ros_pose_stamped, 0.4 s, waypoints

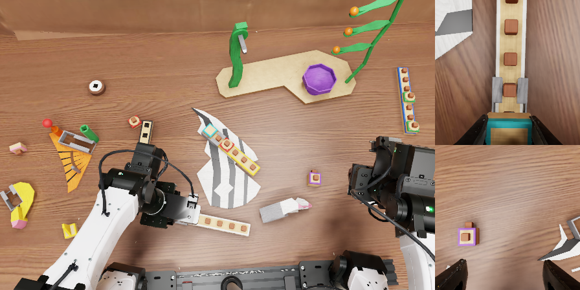R 212 -295 175, 48 -9 -87, -18 -98 0, 57. L 170 147 78, -8 -31 -95, -97 24 0, 31. Camera 44 46 888, 34 -2 -94, -6 -100 0
right_pose: {position: {x: 0.2122, y: -0.2951, z: 0.1746}, orientation: {x: 0.963, y: -0.089, z: 0.253, w: 0.023}}
right_gripper: {position: 0.0570}
left_pose: {position: {x: 0.1702, y: 0.1470, z: 0.0784}, orientation: {x: 0.607, y: -0.778, z: 0.101, w: 0.130}}
left_gripper: {position: 0.0308}

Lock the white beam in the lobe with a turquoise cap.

right_pose: {position: {x: 0.2122, y: -0.2950, z: 0.1746}, orientation: {x: 0.963, y: -0.089, z: 0.253, w: 0.023}}
right_gripper: {position: 0.0571}
left_pose: {position: {x: 0.1686, y: 0.1475, z: 0.0752}, orientation: {x: 0.608, y: -0.777, z: 0.095, w: 0.132}}
left_gripper: {position: 0.0000}
